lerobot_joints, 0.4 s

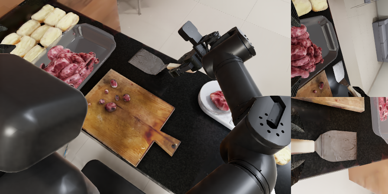R joints -80 -22 87 -61 -36 27 56, 582 -14 70, 2 56 -83, 100 -5 0, 59. L joints 24 25 72 -151 -3 74 -95, 267 441 251, 75 -32 -58, -38 -92 2, 95. Camera 82 -196 763, 40 26 -88, 55 -84 0
{"right_j1.pos": -80.4, "right_j2.pos": -22.4, "right_j3.pos": 87.0, "right_j4.pos": -61.1, "right_j5.pos": -36.1, "right_j6.pos": 27.3, "right_j7.pos": 55.6, "right_grip.pos": 63, "left_j1.pos": 23.8, "left_j2.pos": 24.6, "left_j3.pos": 71.5, "left_j4.pos": -150.9, "left_j5.pos": -3.0, "left_j6.pos": 73.9, "left_j7.pos": -94.7, "left_grip.pos": 100}

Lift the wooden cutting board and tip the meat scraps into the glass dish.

{"right_j1.pos": -83.5, "right_j2.pos": -28.8, "right_j3.pos": 85.3, "right_j4.pos": -73.1, "right_j5.pos": -39.3, "right_j6.pos": 33.5, "right_j7.pos": 54.8, "right_grip.pos": 64, "left_j1.pos": 31.4, "left_j2.pos": 20.3, "left_j3.pos": 70.1, "left_j4.pos": -156.0, "left_j5.pos": -2.2, "left_j6.pos": 55.1, "left_j7.pos": -87.9, "left_grip.pos": 93}
